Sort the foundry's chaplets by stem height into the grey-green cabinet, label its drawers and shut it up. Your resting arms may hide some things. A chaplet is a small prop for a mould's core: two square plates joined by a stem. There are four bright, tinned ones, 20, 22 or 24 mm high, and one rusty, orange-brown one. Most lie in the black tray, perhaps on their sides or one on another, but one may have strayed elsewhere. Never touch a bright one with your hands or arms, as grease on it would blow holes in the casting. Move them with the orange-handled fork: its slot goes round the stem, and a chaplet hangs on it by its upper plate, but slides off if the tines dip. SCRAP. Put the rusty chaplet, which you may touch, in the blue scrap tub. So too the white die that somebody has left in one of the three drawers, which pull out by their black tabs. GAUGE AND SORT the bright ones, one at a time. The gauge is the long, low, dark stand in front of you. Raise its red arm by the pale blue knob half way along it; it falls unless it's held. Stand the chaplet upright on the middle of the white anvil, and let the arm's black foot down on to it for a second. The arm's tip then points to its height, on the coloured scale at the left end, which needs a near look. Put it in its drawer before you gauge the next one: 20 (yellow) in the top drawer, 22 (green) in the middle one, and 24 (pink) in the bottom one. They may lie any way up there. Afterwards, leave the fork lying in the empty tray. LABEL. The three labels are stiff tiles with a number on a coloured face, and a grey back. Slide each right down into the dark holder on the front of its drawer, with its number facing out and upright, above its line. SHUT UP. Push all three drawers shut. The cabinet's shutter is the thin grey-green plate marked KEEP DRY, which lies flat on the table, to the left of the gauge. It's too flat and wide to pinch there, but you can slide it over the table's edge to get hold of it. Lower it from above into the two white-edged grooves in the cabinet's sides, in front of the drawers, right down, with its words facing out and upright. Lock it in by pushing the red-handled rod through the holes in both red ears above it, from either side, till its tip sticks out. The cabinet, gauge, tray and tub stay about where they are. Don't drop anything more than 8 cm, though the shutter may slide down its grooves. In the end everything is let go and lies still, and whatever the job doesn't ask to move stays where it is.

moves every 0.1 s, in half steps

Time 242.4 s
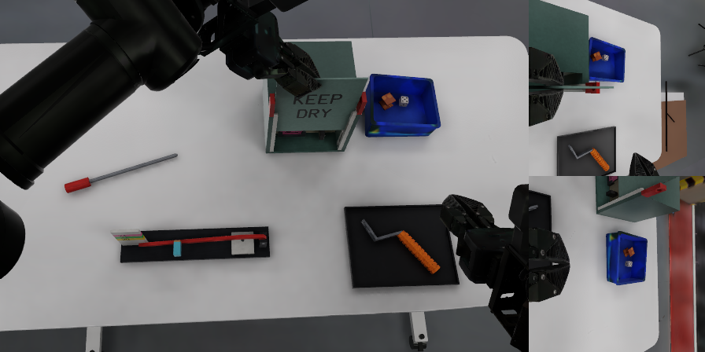C568 R581678313497565576600500504000e635590212 L526659351568573504505501400003e438603277

L500566500
L502572500
L500568500
L500550500
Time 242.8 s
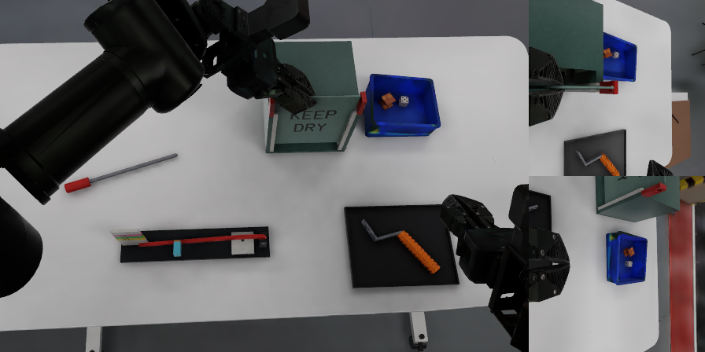C568 R581678313497565576600500504000e635590212 L526671351568573504505501400003e440608276

L502538500
L502524500500498500514
L502510500500498500514
L502502500500500500512
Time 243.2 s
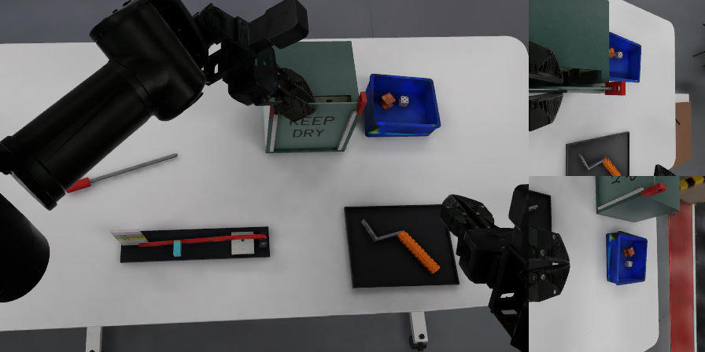C568 R581678313497565576600500504000e635590212 L526675351568573504505501400013e441611275

L500502498500500500505
hold
hold
hold
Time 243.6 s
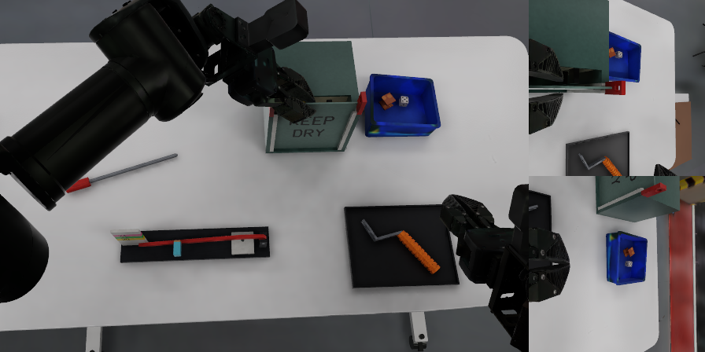C568 R581678313497565576600500504000e635590212 L527675351568573504505501400016e439610275

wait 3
L476464499
L451426498
L448406500
L459410497
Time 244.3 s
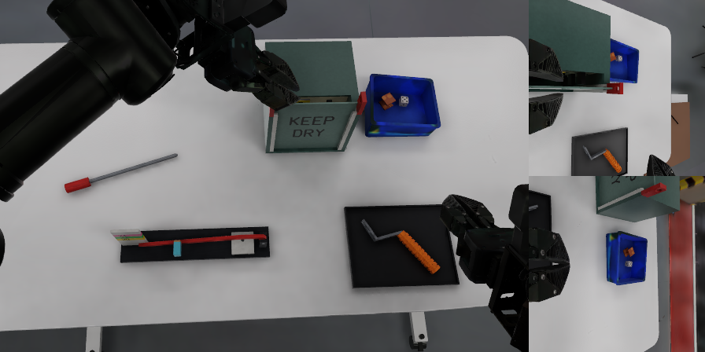C568 R581678313497565576600500504000e635590212 L519665351568573504506501400016e432606275

L452458490500498502500
L438498487500496504500
L438520483498496504500
L440526483498496504505
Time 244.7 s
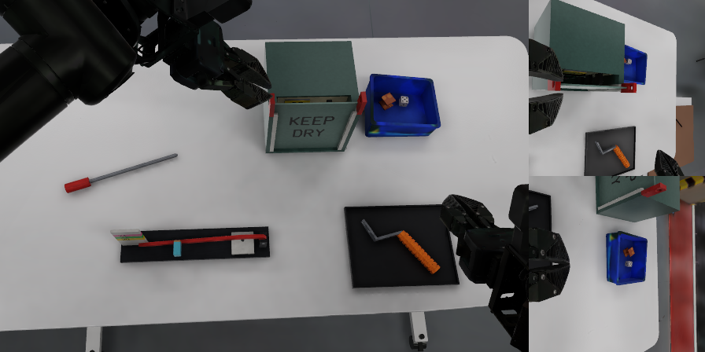C568 R581678313497565576600500504000e635590212 L506661348566575507509501400016e420604272

L439530481498496504505
L433534482497494504500e454522473
L460522487e474518483
L464518488498496500500
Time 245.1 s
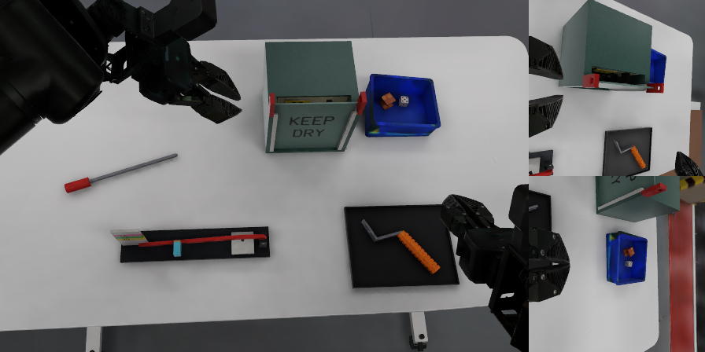C568 R581678313497565576600500504000e635590212 L495666346564577508512500401020e412607267

L450520486500496502500
L432530484498494504500
L460518487
L462520486498498502505
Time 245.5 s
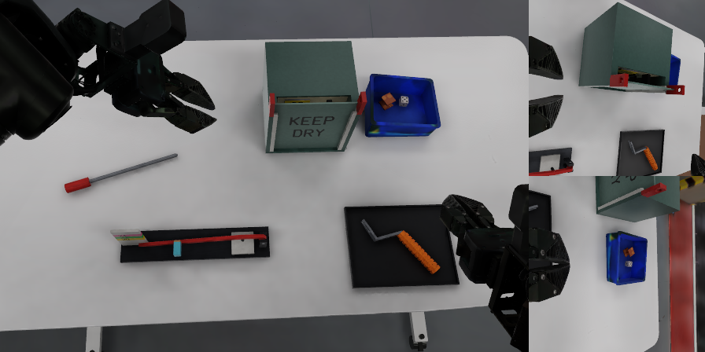C568 R581678313497565576600500504000e635590212 L486670344562578509515500401020e406608263

L448526484500498502505
L430534484498496504500
L458524489
L462520486498498504500
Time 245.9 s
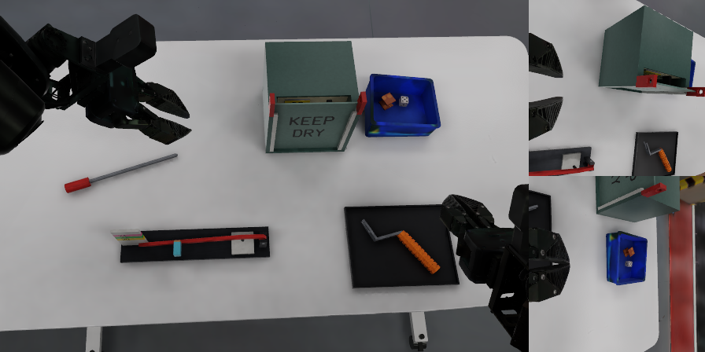C568 R581678313497565576600500504000e635590212 L475674341560579510517500401024e400609258

L448526484498496504500
L431534482498494504500
L460522487
L460522487498496502500
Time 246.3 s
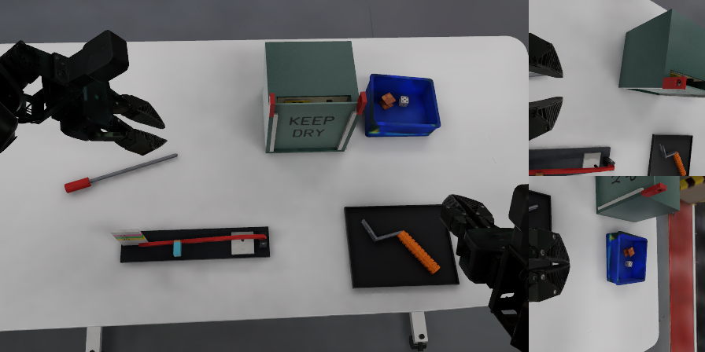C568 R581678313497565576600500504000e635590212 L464679339558581512520500402024e395609253

L448524486500496504500
L429532482499494506500
L460522487e487512479
L462522486498498502506e488512481
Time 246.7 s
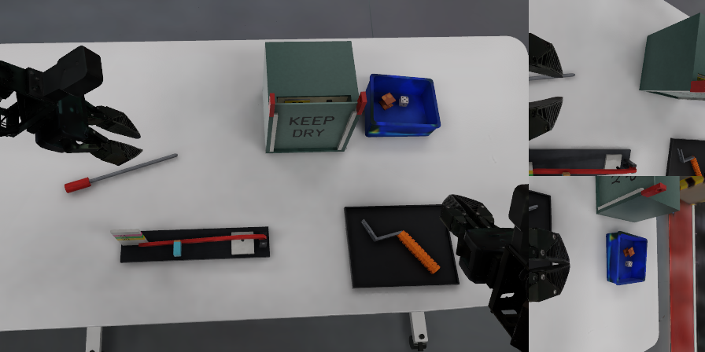C568 R581678313497565576600500504000e635590212 L454684336555582513523500403025e391610249

L452522486498496502506
L432530484498494504505
L456522489
L456524487498496502500
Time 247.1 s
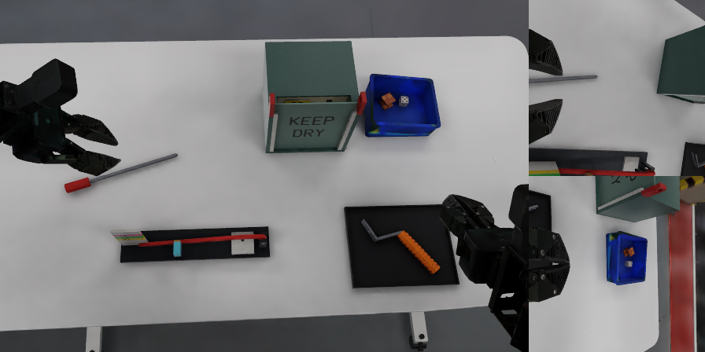C568 R581678313497565576600500504000e635590212 L444688334553583515526500403030e388610245

L448526484498496502500
L429534482497494504500
L458522487
L458522487498496504505
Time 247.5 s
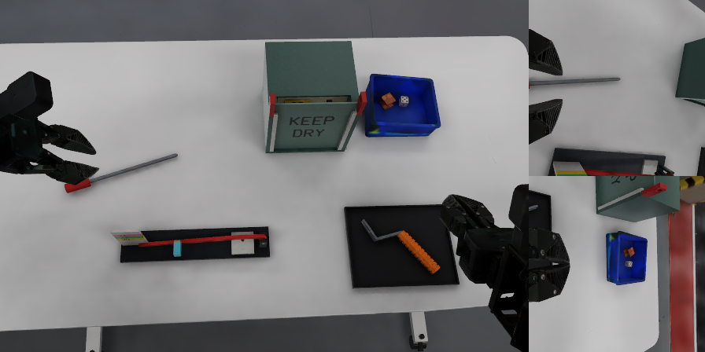C568 R581678313497565576600500504000e635590212 L434692332551584516529500404030e386610241

L446526484500496504505
L433532482498494504500
L454522487
L467518490
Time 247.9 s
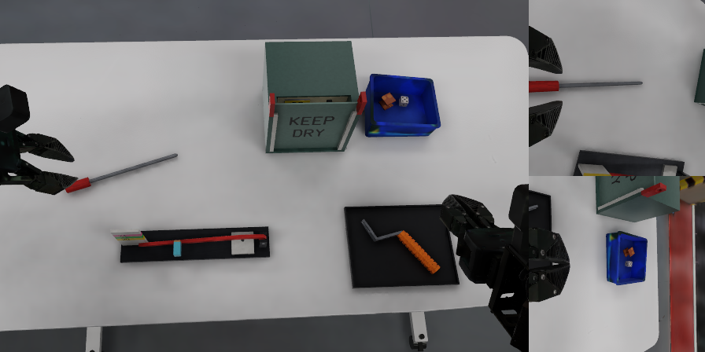C568 R581678313497565576600500504000e635590212 L424696330549586517532501405034e384610238

L469516490498498502500
L464518488
L473514491498498502500
L477514493
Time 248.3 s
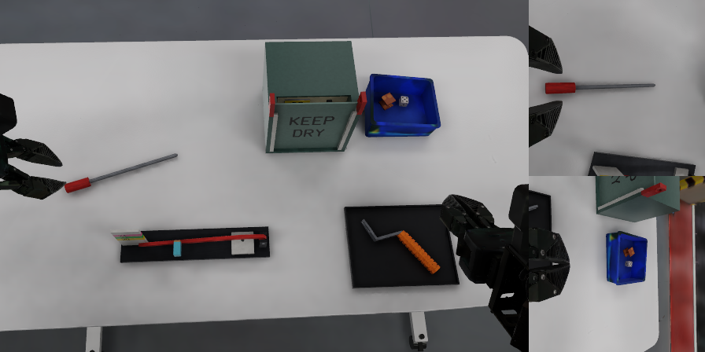C568 R581678313497565576600500504000e635590212 L418699328548586517533501406034e384610237

L483510494
L485510494500498502500
L485508494
L487508492
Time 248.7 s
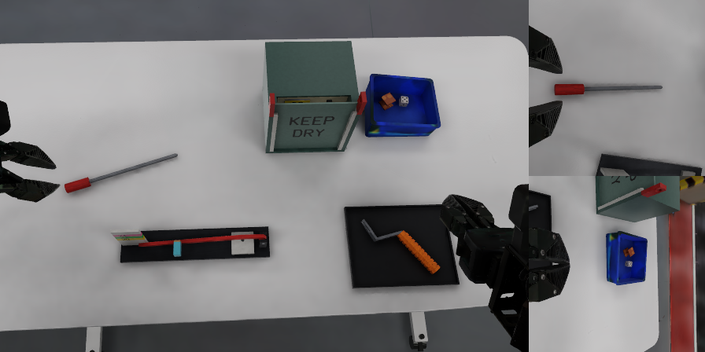C568 R581678313497565576600500504000e635590212 L415700328547587518534501406034e383610236

L487508493
L489508495
L494506497
L500502496
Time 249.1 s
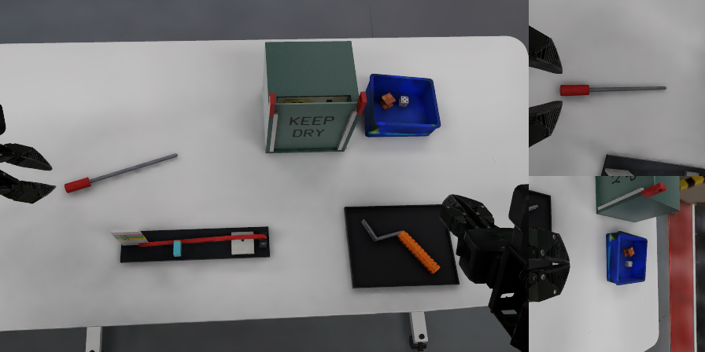C568 R581678313497565576600500504000e635590212 L414701327547587518534501406034e383611236

L502502496
L502502498
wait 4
L515526504498496500500
L527554509
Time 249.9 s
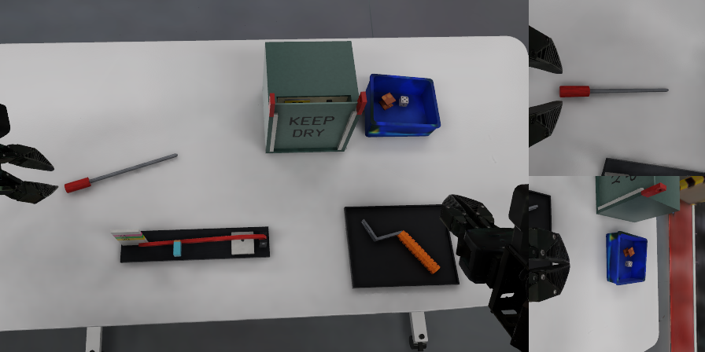C568 R581678313497565576600500504000e635590212 L415704328546587518535501406034e384612237

L532554502498498500500
L522542501
L519538506
L514526502498500500466
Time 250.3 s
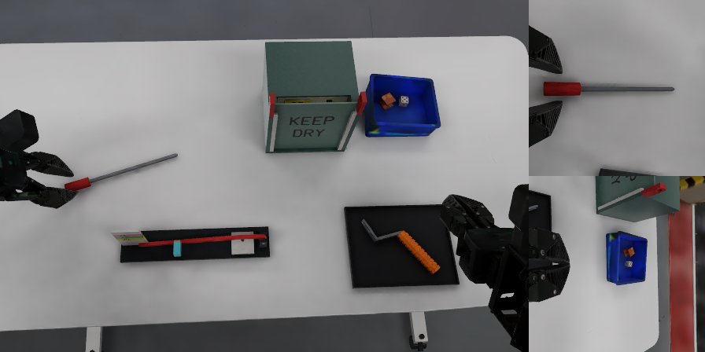C568 R581678313497565576600500504000e635590212 L420713329546587518536500407030e387616240

L506510499498500500466
L498500500500498500475
L500500500500500500485
L500500500500500500485
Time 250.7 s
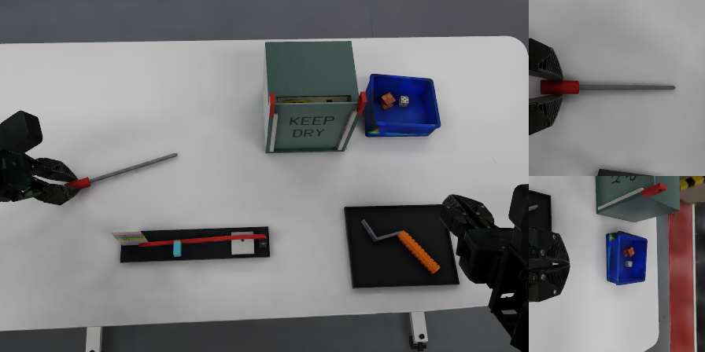C568 R581678313497565576600500504000e635590212 L420713329546587518536500407017e388617240

L498500500500500500485
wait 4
L500466500
L502430500
L501406508
L503404508
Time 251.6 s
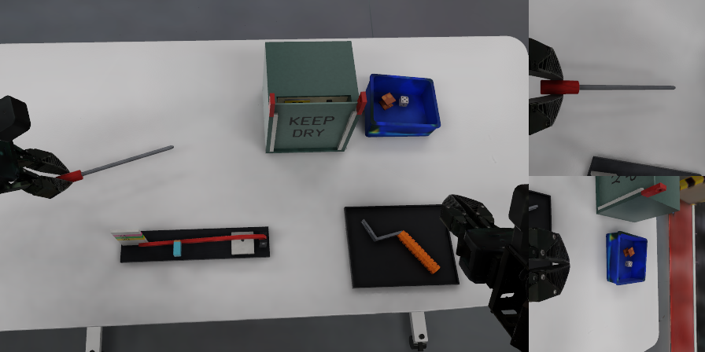C568 R581678313497565576600500504000e635590212 L420701328545588517536499407017e385611238

L503442506
L503476506
L502496500
L502498500
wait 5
L534474518500508500490
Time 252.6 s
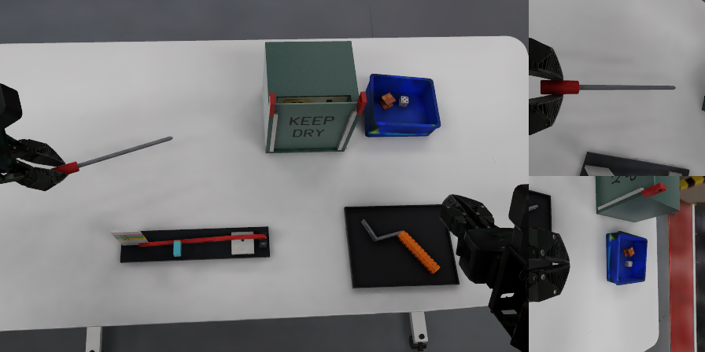C568 R581678313497565576600500504000e635590212 L421695329545587517536499407017e384609238

L571448538500518500490
L597432555504524498490
L593432555504522500490
L587434554502522500490
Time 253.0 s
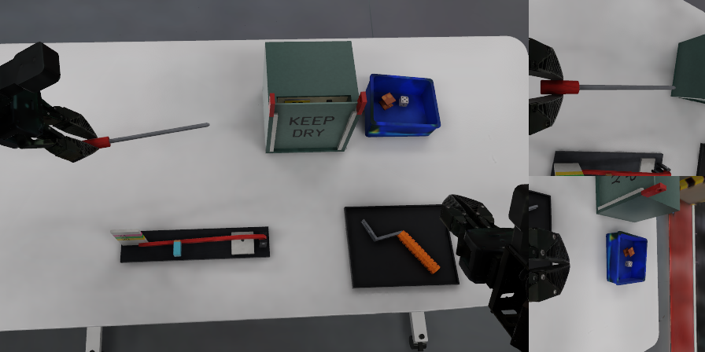C568 R581678313497565576600500504000e635590212 L438683338548587510521499402017e391608249

L591434556502522500490
L589434556502522500490
L591434554502522500490
L552460534502512500490
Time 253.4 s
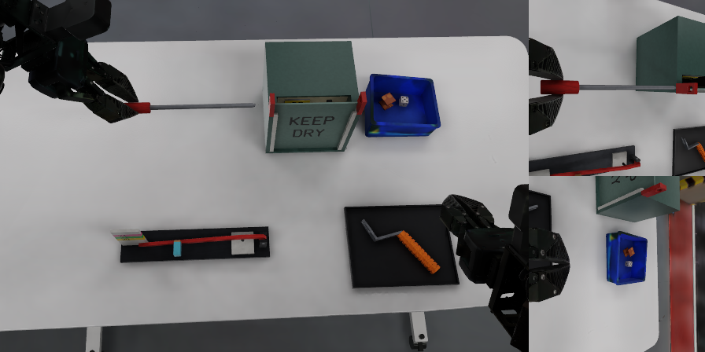C568 R581678313497565576600500504000e635590212 L455671347550587503506500400017e403605262

L516486514
L494502503
hold
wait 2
L510502499500502498490
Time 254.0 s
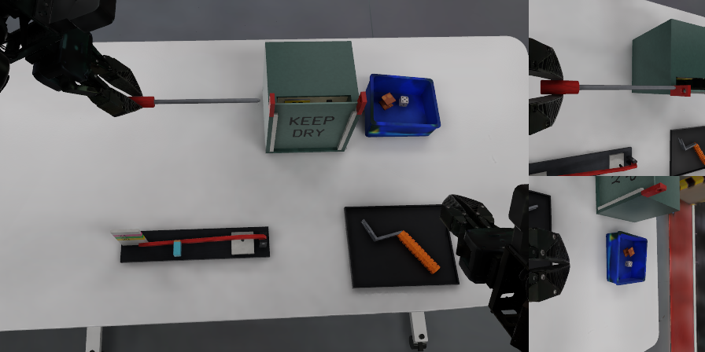C568 R581678313497565576600500504000e635590212 L456670349550587503505500400017e405604263

L520502498499504494490
L516502496
L512500499
L514500500
